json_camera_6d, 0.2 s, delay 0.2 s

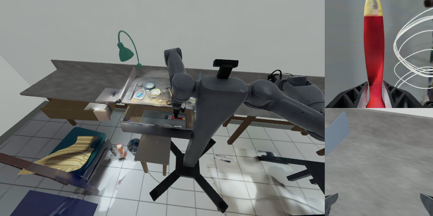R 753 -185 944, -20 -18 96, 97 -15 17, 82. L 120 92 1122, 1 67 75, -13 74 -66, 15. Camera 810, 0 -70 -72
{"right": {"position": [0.753, -0.185, 0.944], "rotation": [-0.112, -0.973, -0.200, 0.974, -0.147, 0.173], "gripper": 0.082}, "left": {"position": [0.120, 0.092, 1.122], "rotation": [0.991, 0.095, -0.091, -0.131, 0.740, -0.659], "gripper": 0.015}}

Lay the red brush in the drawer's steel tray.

{"right": {"position": [0.753, -0.185, 0.944], "rotation": [-0.112, -0.973, -0.200, 0.974, -0.147, 0.173], "gripper": 0.082}, "left": {"position": [0.122, 0.136, 1.166], "rotation": [0.991, 0.091, -0.095, -0.131, 0.736, -0.664], "gripper": 0.000}}
